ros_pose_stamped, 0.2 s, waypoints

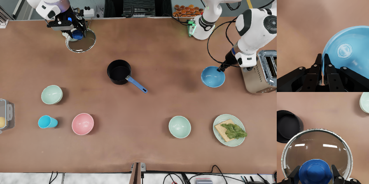R 296 -311 333, 0 0 -100, 9 -100 0, 63. L 429 508 186, 0 -1 -100, 75 -66 1, 7. Camera 827 26 940, -32 -1 -95, 0 100 -1
right_pose: {position: {x: 0.2961, y: -0.3108, z: 0.3329}, orientation: {x: -0.999, y: -0.046, z: 0.000, w: 0.000}}
right_gripper: {position: 0.0629}
left_pose: {position: {x: 0.4287, y: 0.5078, z: 0.1862}, orientation: {x: 0.911, y: 0.413, z: -0.003, w: 0.005}}
left_gripper: {position: 0.0067}

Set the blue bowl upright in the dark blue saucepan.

right_pose: {position: {x: 0.2960, y: -0.3109, z: 0.3327}, orientation: {x: -0.999, y: -0.045, z: 0.001, w: -0.001}}
right_gripper: {position: 0.0223}
left_pose: {position: {x: 0.4102, y: 0.4704, z: 0.1934}, orientation: {x: 0.907, y: 0.422, z: -0.001, w: 0.001}}
left_gripper: {position: 0.0001}
